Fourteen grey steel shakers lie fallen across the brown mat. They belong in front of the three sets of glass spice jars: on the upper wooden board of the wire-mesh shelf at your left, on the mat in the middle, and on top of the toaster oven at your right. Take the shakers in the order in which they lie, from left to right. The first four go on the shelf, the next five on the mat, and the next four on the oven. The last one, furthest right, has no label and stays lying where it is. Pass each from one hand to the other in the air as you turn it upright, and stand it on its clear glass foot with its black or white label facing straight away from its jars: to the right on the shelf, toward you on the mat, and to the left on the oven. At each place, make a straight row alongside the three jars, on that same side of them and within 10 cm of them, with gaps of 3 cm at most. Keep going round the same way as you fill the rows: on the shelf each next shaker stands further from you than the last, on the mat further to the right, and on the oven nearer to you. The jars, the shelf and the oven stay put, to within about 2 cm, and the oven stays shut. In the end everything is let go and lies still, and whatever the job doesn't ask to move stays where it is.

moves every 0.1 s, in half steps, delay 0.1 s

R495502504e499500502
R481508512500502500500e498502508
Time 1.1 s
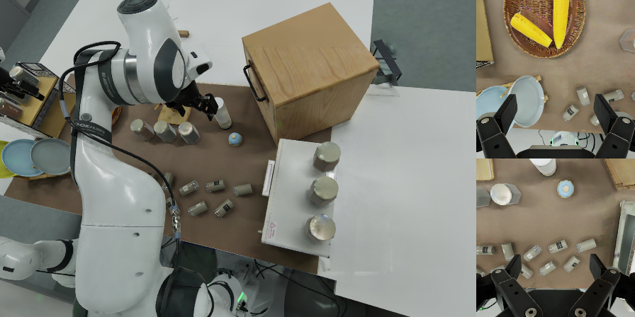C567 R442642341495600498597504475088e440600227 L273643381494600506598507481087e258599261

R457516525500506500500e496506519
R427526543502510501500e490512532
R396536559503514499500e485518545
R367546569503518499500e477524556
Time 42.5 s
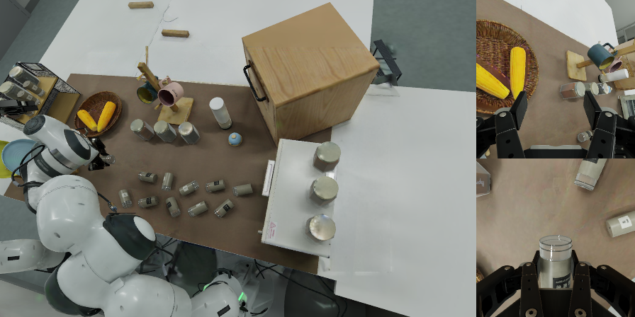C567 R319695335485599506507507401040e407613242 L255660384572554543567430474068e248597247

R423380561491530539490 L583508321536526445500
R408394575488530539490 L589504330536524445500
R410416574486524534490 L612504357529518452500
R415436570487518529490 L632506383522512460500
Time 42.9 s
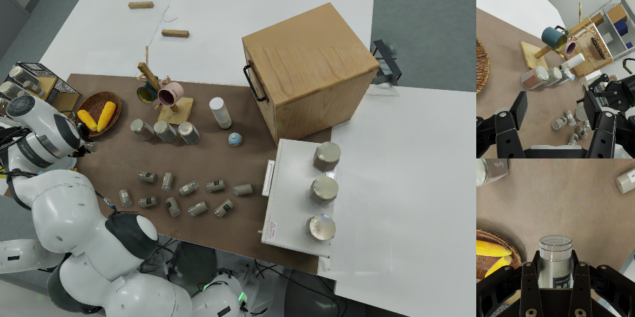C567 R309675345467594510488506401040e407615244 L269662357591521536538423449068e248597233

R436462548488510521490 L637506436513506475500
R456476527489504514490 L634506476507504485500
R469486509490500508490 L610506504501500494500
R478486498491498506490 L585508519
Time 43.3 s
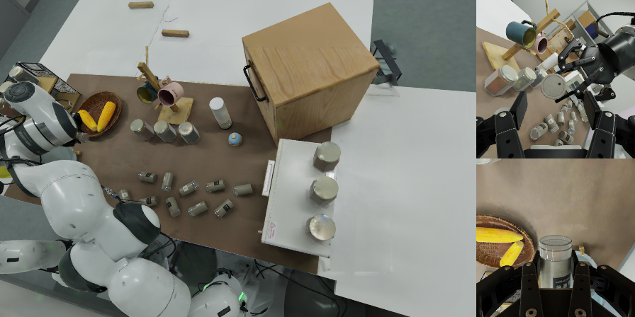C567 R304672351461592510483503402040e404621250 L287662350594509533527423442068e248597227

R481484493492498505490 L549508516
R485484491492498505490 L522508511496496500500
R485486493495498504490 L505508508496496500500
R490490497 L499508506496496500500
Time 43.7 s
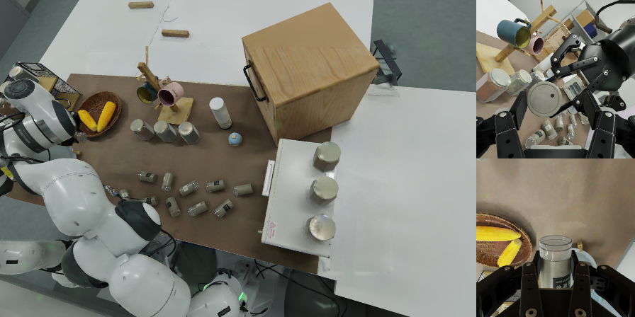C567 R302671351460591507483500401040e403623251 L295662352594508533527423442068e249597227

R496496500 L499508506496496500500
L499508506497496498500
L500508504497496498500
L501506503
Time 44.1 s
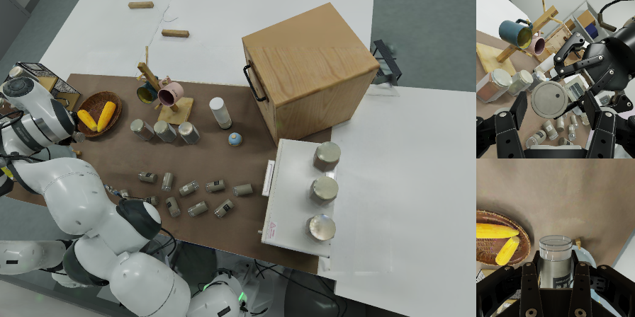C567 R301670351459591506483499401040e402624252 L295663352594508534528423442068e249597227

L500504500
hold
hold
hold
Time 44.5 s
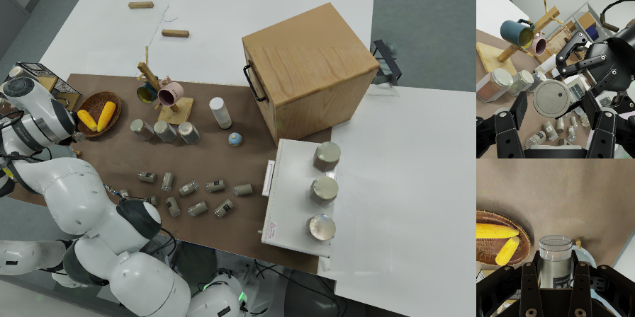C567 R301670351459591506483499401040e402624252 L295663352594508534528422443068e248597227

hold
hold
L500498500498500499460
L500500500498500499460
L500498500498500499460
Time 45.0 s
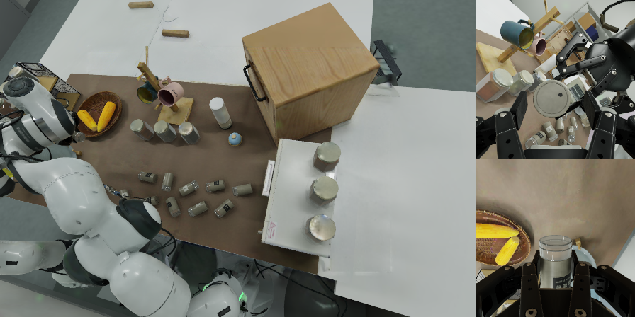C567 R301670351459591506483499401040e402624252 L295663352593508535528422443060e248597227

L500500500498500499460
L505496496498502499460
L505496496498502499460
R503500499500500500528 L505496496498502499460
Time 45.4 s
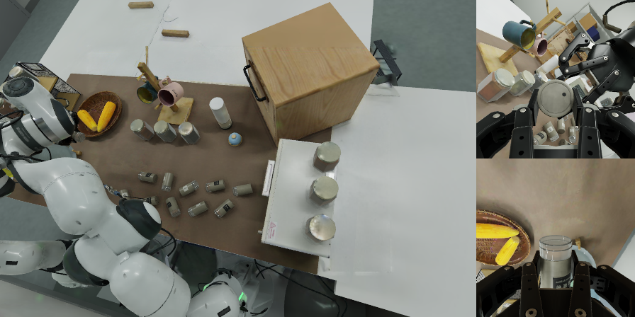C567 R301670351459591506483499401040e402624252 L294664353593509535528422444040e248597227

R503500499500500500528 L504496498
R513478498500500500528 L480484502
R524456496500500500523 L454474507
R539452470504494498511 L418468546501498505490
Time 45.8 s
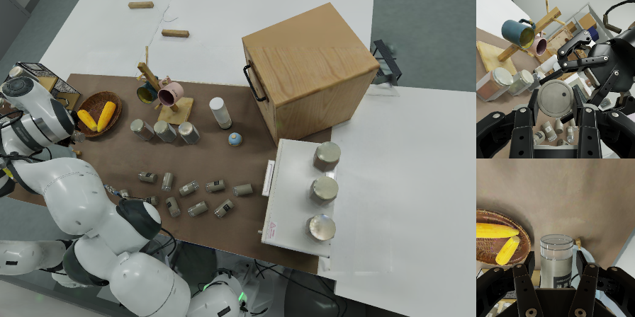C567 R301668351459591507483500401068e403623251 L294663353593508535527421445040e248597228

R551460442505490496500 L389468583503496511490
R555486417508472491500 L382480625502488524490
R557508399515456486500 L386498653499484537490
R554526395522438483500 L397516674495480546490
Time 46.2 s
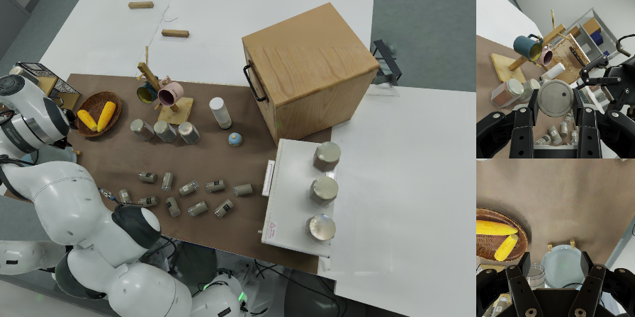C567 R306663345460592506490503401068e407617246 L282657362591512539533423446040e247597231

R554538395529426480500 L403524682493478554490
R554544399530418478500 L406526686493476559490
R555546402532414478500 L408526687494476560490
R555548409532412478500 L407524689494476560490
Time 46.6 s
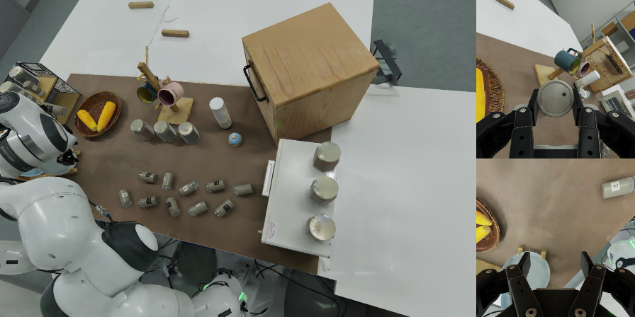C567 R312667329466594503527512405068e412608236 L269658385580533550557432454040e248597244

R554548411531412476500 L405524688493476559490
R554550416530410478500 L403526691491476560490
R551550419527410479500 L402526693491476560490
R548554424526408481500 L394526691491476560490
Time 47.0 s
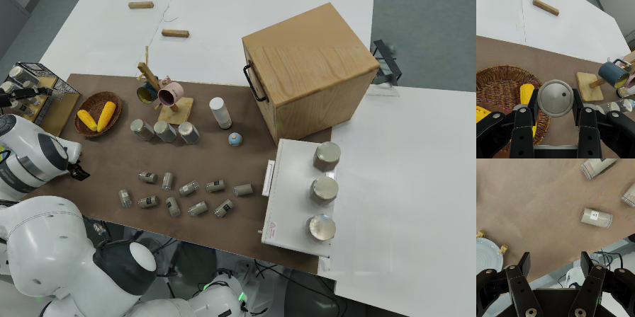C567 R318675312476597500571518432068e416602226 L255659411558558557581452466040e250600261

R547558430524408480500 L387528686491476560490
R543566437521406480500 L366530674490476559490
R539570444521406480500 L350532662489476561490
R531578456518404483500 L328534634489478557490
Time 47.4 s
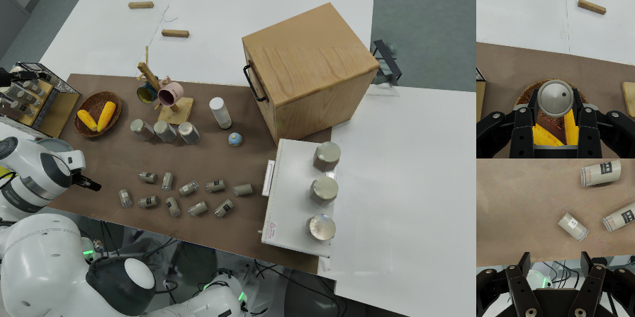C567 R323684301485599499593514467068e418600220 L243660430536572559593472478040e251606277

R526584464516404482500 L313536611490480555490
R517590480512406484500 L313550585490486543490
R510594492511408486500 L317562567492492533490
R500600504507420488500 L360576546492498521490
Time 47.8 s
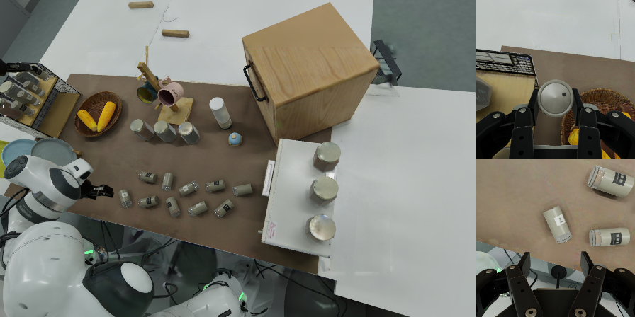C567 R328697294494600498599506512068e418599218 L221663444513579560599493489040e250615292

R492604514506432490500 L397586531493502515490
R487600518506454494500 L437580518495506511490
R481594519504470498500 L465570512497506510490
R482562517504482500500 L475546511499506506490
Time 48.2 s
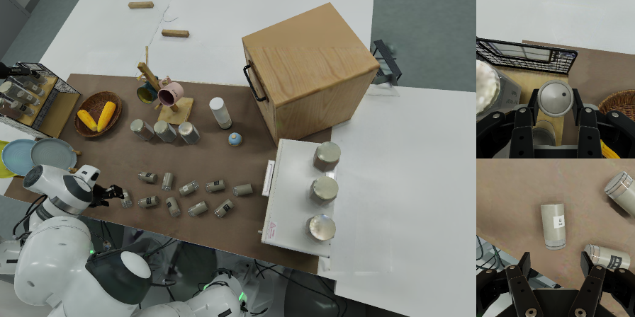C567 R330714293500600498591501542068e415601223 L208674448507582557600497492040e246622299

R482532517504488500500 L477530507500506507490
R484508518506490501500 L475520506501506505490
R484498518506492501500 L475516506501506505490
R484496518506492501500 L476518504501506505490
